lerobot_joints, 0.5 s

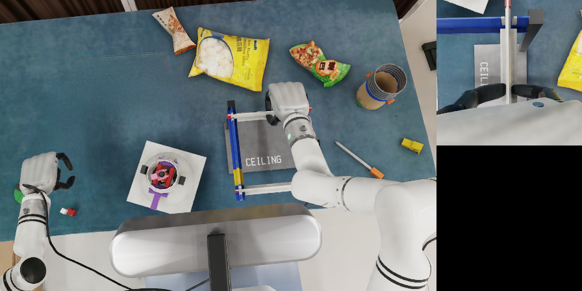R joints 100 -53 -11 -113 20 49 -32, 474 -164 217, -2 34 -94, 100 -3 -3, 5, tips 3 104 110, -12 113 143, -18 69 92, -34 75 80, -50 77 69. L joints -32 -46 -15 -121 29 51 32, 388 351 169, 7 -41 -91, 99 15 0, 16, tips -2 100 114, 16 117 144, 21 69 88, 37 74 78, 53 78 69. Camera 199 -6 1119, 22 -3 -97, -11 -99 0
{"right_j1.pos": 99.6, "right_j2.pos": -52.7, "right_j3.pos": -10.6, "right_j4.pos": -113.3, "right_j5.pos": 19.5, "right_j6.pos": 49.0, "right_j7.pos": -31.9, "right_grip.pos": 5, "right_thumb_x.pos": 3.0, "right_thumb_y.pos": 104.2, "right_thumb_z.pos": 110.2, "right_index_x.pos": -12.4, "right_index_y.pos": 112.8, "right_index_z.pos": 143.3, "right_middle_x.pos": -17.9, "right_middle_y.pos": 69.4, "right_middle_z.pos": 92.4, "right_ring_x.pos": -34.4, "right_ring_y.pos": 74.8, "right_ring_z.pos": 80.5, "right_little_x.pos": -50.5, "right_little_y.pos": 76.9, "right_little_z.pos": 68.9, "left_j1.pos": -31.7, "left_j2.pos": -46.3, "left_j3.pos": -15.2, "left_j4.pos": -120.8, "left_j5.pos": 28.6, "left_j6.pos": 51.4, "left_j7.pos": 32.3, "left_grip.pos": 15, "left_thumb_x.pos": -2.4, "left_thumb_y.pos": 99.9, "left_thumb_z.pos": 113.9, "left_index_x.pos": 16.5, "left_index_y.pos": 117.2, "left_index_z.pos": 144.1, "left_middle_x.pos": 20.5, "left_middle_y.pos": 68.8, "left_middle_z.pos": 87.7, "left_ring_x.pos": 37.1, "left_ring_y.pos": 73.9, "left_ring_z.pos": 77.9, "left_little_x.pos": 53.2, "left_little_y.pos": 77.6, "left_little_z.pos": 69.1}

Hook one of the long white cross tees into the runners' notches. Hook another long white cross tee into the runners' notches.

{"right_j1.pos": 97.9, "right_j2.pos": -55.2, "right_j3.pos": -10.3, "right_j4.pos": -112.7, "right_j5.pos": 17.4, "right_j6.pos": 51.2, "right_j7.pos": -30.6, "right_grip.pos": 0, "right_thumb_x.pos": 2.9, "right_thumb_y.pos": 104.0, "right_thumb_z.pos": 110.7, "right_index_x.pos": -12.4, "right_index_y.pos": 112.8, "right_index_z.pos": 143.3, "right_middle_x.pos": -17.9, "right_middle_y.pos": 69.4, "right_middle_z.pos": 92.4, "right_ring_x.pos": -34.4, "right_ring_y.pos": 74.8, "right_ring_z.pos": 80.5, "right_little_x.pos": -50.5, "right_little_y.pos": 76.9, "right_little_z.pos": 68.9, "left_j1.pos": -31.7, "left_j2.pos": -46.3, "left_j3.pos": -15.2, "left_j4.pos": -120.8, "left_j5.pos": 28.6, "left_j6.pos": 51.4, "left_j7.pos": 32.3, "left_grip.pos": 21, "left_thumb_x.pos": -2.6, "left_thumb_y.pos": 100.3, "left_thumb_z.pos": 113.1, "left_index_x.pos": 16.5, "left_index_y.pos": 117.1, "left_index_z.pos": 144.1, "left_middle_x.pos": 20.5, "left_middle_y.pos": 68.8, "left_middle_z.pos": 87.6, "left_ring_x.pos": 37.1, "left_ring_y.pos": 73.9, "left_ring_z.pos": 77.9, "left_little_x.pos": 53.2, "left_little_y.pos": 77.6, "left_little_z.pos": 69.1}
